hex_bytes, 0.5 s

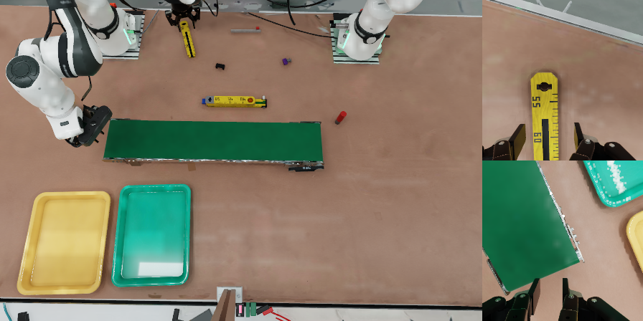R -462 875 376, 0 100 -1, -44 -1 -90, 30. L -223 998 936, 2 100 -1, 97 -2 25, 60. Camera 1036, 1 95 32, 100 -1 0

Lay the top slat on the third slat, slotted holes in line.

800800800800800800AA180280387580080080053D
